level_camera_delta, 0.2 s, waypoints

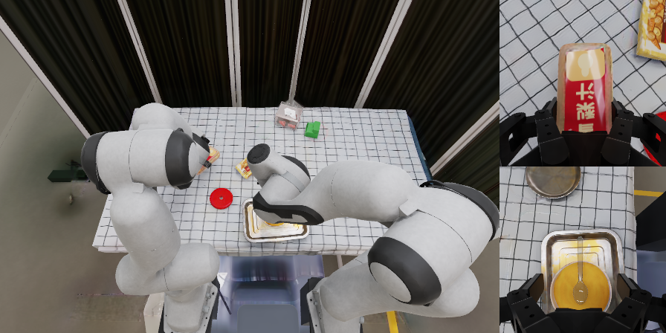R 130 962 442, 32 95 0, 3 -1 -100, 85. L -197 1037 664, 23 93 28, 78 0 -63, 55. Camera 1120, 0 85 52, 100 0 0

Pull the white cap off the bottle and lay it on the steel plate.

R500500500500500500501 L501488498501500500461
